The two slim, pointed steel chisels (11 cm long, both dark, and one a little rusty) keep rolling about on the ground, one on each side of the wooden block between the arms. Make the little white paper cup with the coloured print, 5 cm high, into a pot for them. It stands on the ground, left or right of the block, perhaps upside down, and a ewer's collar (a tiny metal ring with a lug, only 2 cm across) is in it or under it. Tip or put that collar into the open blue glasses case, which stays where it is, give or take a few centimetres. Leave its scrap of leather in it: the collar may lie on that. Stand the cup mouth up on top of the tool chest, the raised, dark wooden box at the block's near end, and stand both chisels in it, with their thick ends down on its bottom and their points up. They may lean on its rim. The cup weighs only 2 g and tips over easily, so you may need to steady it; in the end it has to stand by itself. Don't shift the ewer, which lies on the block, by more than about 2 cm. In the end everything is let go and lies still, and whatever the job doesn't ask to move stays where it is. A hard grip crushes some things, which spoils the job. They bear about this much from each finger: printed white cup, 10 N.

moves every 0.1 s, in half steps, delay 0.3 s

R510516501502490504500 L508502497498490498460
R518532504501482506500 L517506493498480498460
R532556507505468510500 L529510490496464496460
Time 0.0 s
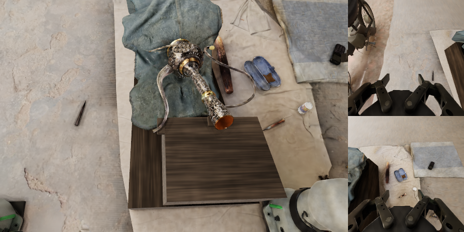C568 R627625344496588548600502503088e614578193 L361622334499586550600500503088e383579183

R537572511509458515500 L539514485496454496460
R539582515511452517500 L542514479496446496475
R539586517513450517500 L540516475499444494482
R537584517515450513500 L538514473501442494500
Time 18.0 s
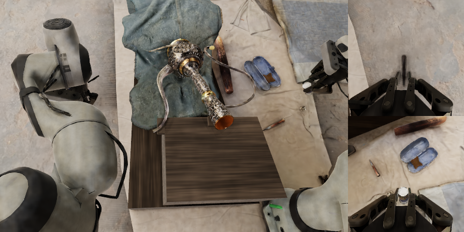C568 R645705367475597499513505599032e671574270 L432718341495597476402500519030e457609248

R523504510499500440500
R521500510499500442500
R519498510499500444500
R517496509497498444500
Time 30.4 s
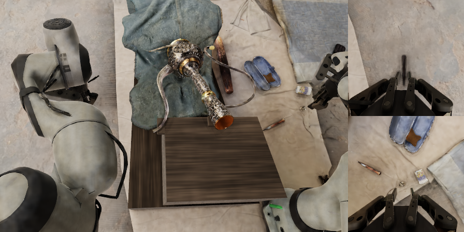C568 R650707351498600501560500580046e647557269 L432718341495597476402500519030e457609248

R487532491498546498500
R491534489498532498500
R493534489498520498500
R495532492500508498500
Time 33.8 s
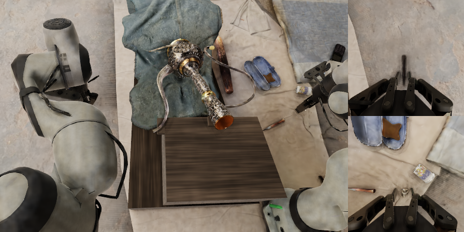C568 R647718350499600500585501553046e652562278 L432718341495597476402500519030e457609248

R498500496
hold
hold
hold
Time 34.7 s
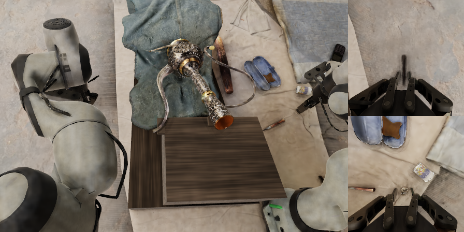C568 R647718350500600500585500553044e651562277 L432718341495597476402500519030e457609248

R500508502502502500481
R500508502502502500481
R500508502502502500481
R500508502
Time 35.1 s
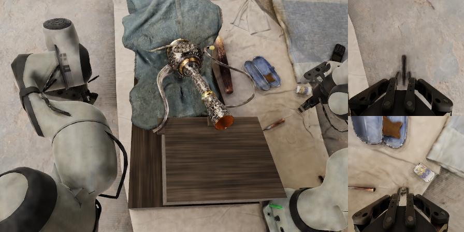C568 R647718349500600500584500554020e651562277 L432718341495597476402500519030e457609248

R500496502
R500486502
R495458508500496502490
R493430511500492502490
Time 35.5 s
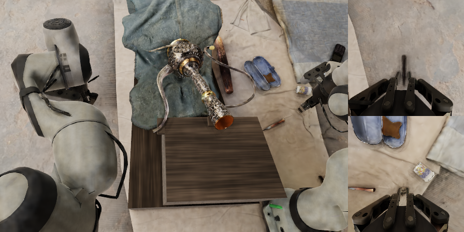C568 R647718349500600500585500553020e651561277 L432718341495597476402500519030e457609248

R488426521498476500490
R486434527498464496490
R477458534498454496490
R466474547498450500490
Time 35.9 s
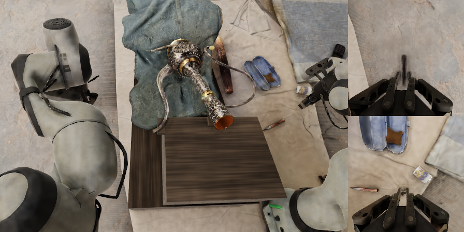C568 R645711353498600502583500556020e648560275 L432718341495597476402500519030e457609248

R463480559498448502490
R462482569500444504490
R456482575499442506490
R451486576499442510490
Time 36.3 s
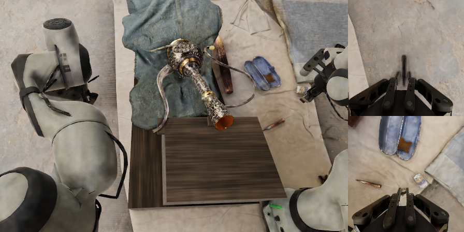C568 R642706356503600501567497574020e644557273 L432718341495597476402500519030e457609248

R449488578497442512490
R449490578497442514490
R447494580495442514490
R447498582495442514490
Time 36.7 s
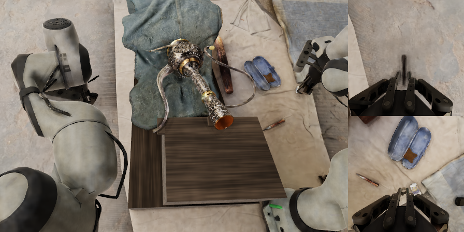C568 R638702365506600502544495590020e645559276 L432718341495597476402500519030e457609248

R445504584495442514490
R445510586495442514490
R442518587495442514490
R445522586495444514490
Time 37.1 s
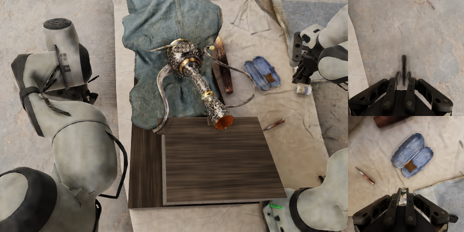C568 R632700374506600502516497599020e650563281 L432718341495597476402500519030e457609248

R456524569495460512490
R461526563493464511490
R467528555493468509490
R469526554495470510490
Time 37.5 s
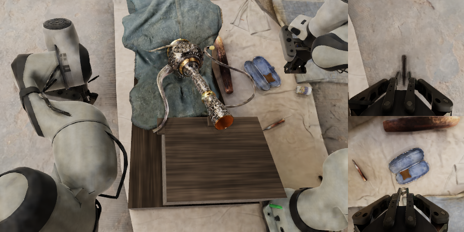C568 R625700384504600502490498599020e655569288 L432718341495597476402500519030e457609248

R472526550495474510490
R477524538495480510490
R481526533495484508490
R484526529495486508490
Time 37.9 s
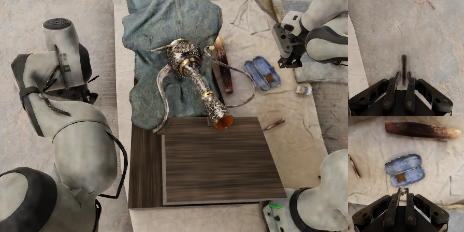C568 R622701390503600502477499597020e658574294 L432718341495597476402500519030e457609248

R484528529495486508490
R484528529495486508490
R484528529495486508490
R484528527495486508490
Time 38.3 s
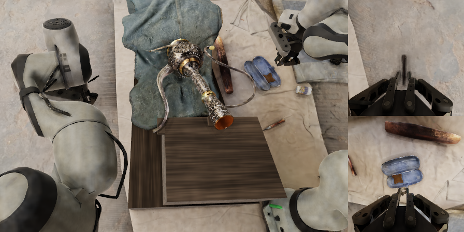C568 R620703393503600502471499596020e659577297 L432718341495597476402500519030e457609248

R486526523495490508490
R486522519496492506490
R489520517496494506490
R491518515496496506490
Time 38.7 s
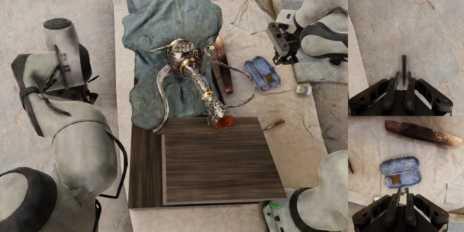C568 R619704395502600502466499594020e659579299 L432718341495597476402500519030e457609248

R491516513496496506490
R493516513498496506490
R491518511497496508490
R489516507497498508490
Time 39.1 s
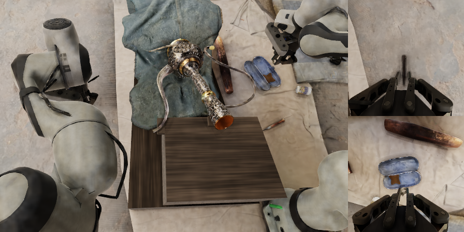C568 R619704395503600501465500594020e660580300 L432718341495597476402500519030e457609248

R490514503498498506490
R492508501
R494500499
R498494498
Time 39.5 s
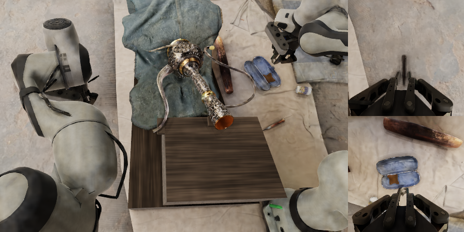C568 R619706397500600500464500593020e661583301 L432718341495597476402500519030e457609248

R502492496
R504492496
R504492496
R506492497
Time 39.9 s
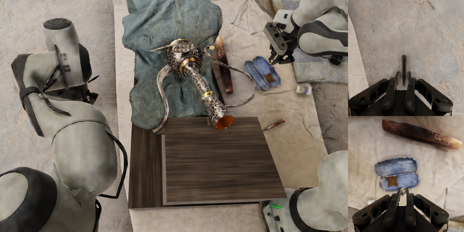C568 R617708397498600500464500593020e662585302 L432718341495597476402500519030e457609248

R506494497
R506494497
R508494495
R506494495
R504496494
R502498494
R501502494
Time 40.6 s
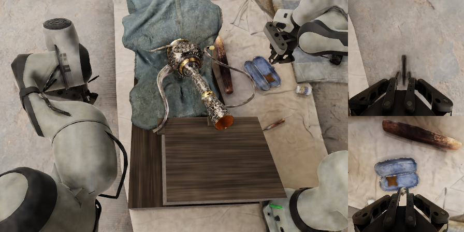C568 R618707397499600500463500593020e662584302 L432718341495597476402500519030e457609248

R499504492
R499504494
R498502496
hold
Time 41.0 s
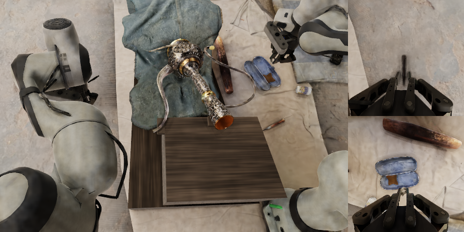C568 R618706397500600500463500593020e662584302 L432718341495597476402500519030e457609248

hold
R498498504
R496498504
R488508501
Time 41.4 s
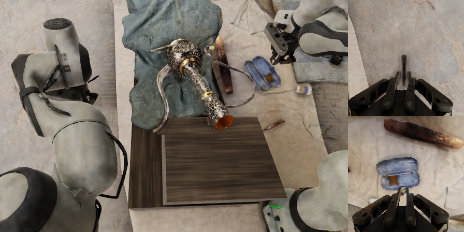C568 R618707396500600500463500593020e662584302 L432718341495597476402500519030e457610248

R478518500500504500490
R472530498
R468536499500506500490
R470540501
R476534504
R481534506
R485534509
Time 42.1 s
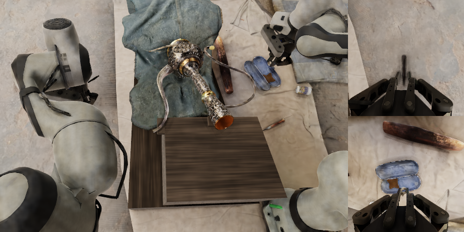C568 R615709395500600499465501594020e661584302 L432718341495597476402500519030e457610248

R485536509
R485536509
R483538509
R483540511
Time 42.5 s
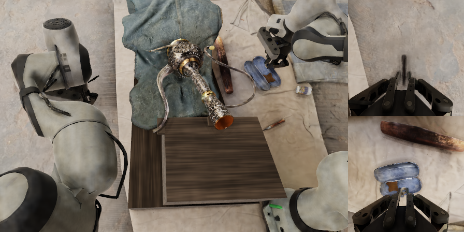C568 R614711394501600500466501594020e660584304 L432718341495597476402500519030e457610248

R483536511
R485532511
R485528513
R485524513
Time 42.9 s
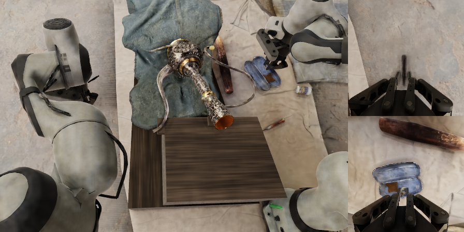C568 R614713394502600500466501594020e660585304 L432718341495597476402500519030e457610248

R485524513
R485524513
R487522513
R491516513
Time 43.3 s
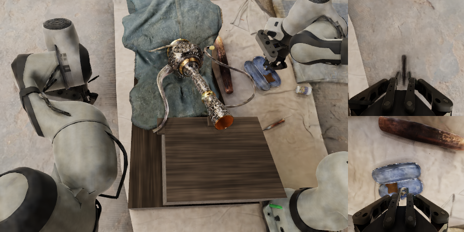C568 R614714394502600500466501594020e660586305 L432718341495597476402500519030e457610248

R495510512
R499502508
R502496504
R504494500
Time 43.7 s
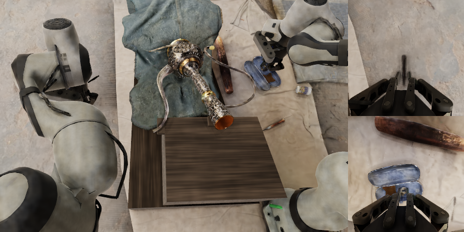C568 R612717395499600500466500594020e661588306 L432718341495597476402500519030e457610248

R502494496
R502496494
R502496494
R502496494
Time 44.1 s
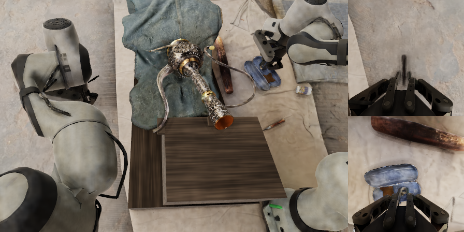C568 R612717396499600500466500594020e661589307 L432718341495597476402500519030e457610248

R504496494
R502496496
R502496496
R502496496
R502496496
R504496498
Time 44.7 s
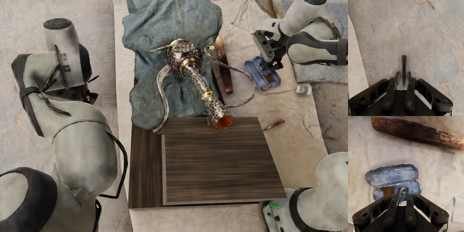C568 R612717396499600500466500594019e661589307 L432718341495597476402500519030e457610248

R504496498
R504496498
R504496498
R504496498500500500533
R504498498500500500533
R502498496500500500533
R502498496500500500522
R500500496500500500509
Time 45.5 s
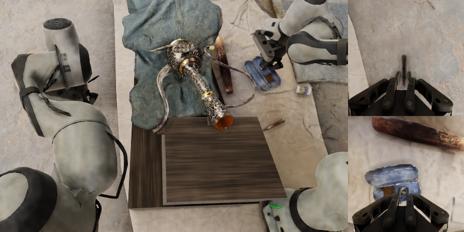C568 R612717396500600500466500594030e661589307 L432718341495597476402500519030e457610248

R500500496
R498500496
hold
hold
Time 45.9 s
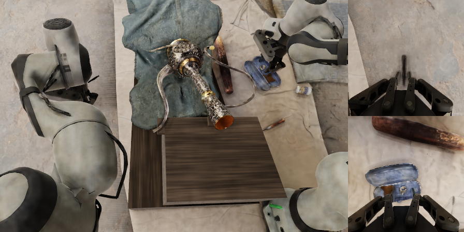C568 R612716396500600500466500594052e661589307 L432718341495597476402500519030e457610248

hold
hold
hold
hold
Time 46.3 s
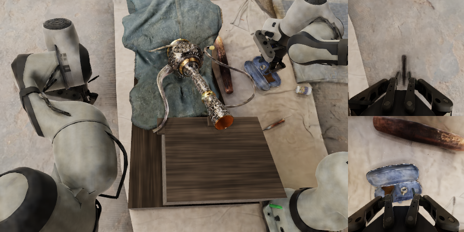C568 R612716395500600500466500594052e661588306 L432718341495597476402500519030e457610248

hold
R500490502
R500482502
R506458499500504502500
R513436491
R536434475496514506500
R558438461493520509500
R562454457493522511500
R570470450491522513500
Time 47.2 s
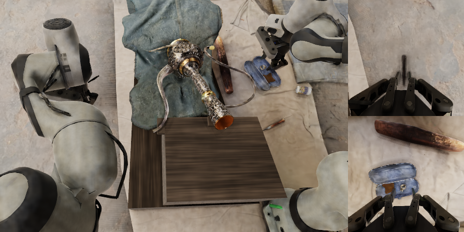C568 R613709396499600501468498595052e663586302 L432718341495597476402500519030e457610248

R569482448491524517500
R571486448490524519500
R548490460493518515500
R549490462495516516500
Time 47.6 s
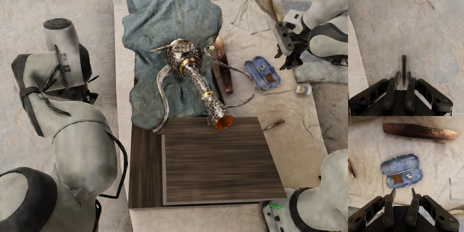C568 R625704390496600500480500598052e667582293 L432718341495597476402500519030e457610248

R548490460495516518500
R556488457494516520500
R545490466495512518500
R549488464496512518500
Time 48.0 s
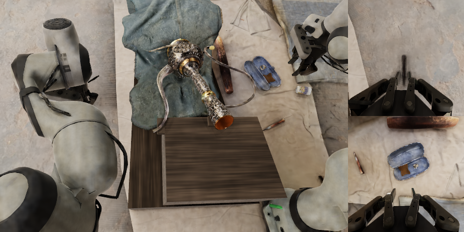C568 R636703384490600498490501600052e672581284 L432718341495597476402500519030e457610248

R549486464498514518500
R556484461498516520500
R541486469498512518500
R539486471500512518500
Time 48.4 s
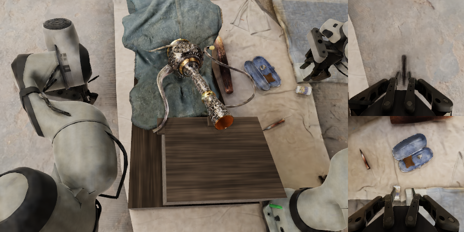C568 R647702378486599498497502600052e675581276 L432718341495597476402500519030e457610248

R528488476502512518500
R524488480502512518500
R519488486504510518500
R515488491504508518500
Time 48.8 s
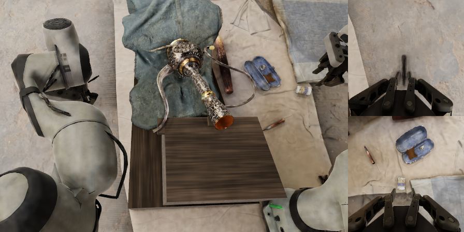C568 R657700373482598499505502600052e677580268 L432718341495597476402500519030e457610248

R506490497504508518500
R498496502504506518500
R494500503504506518500
R490504505504506518500
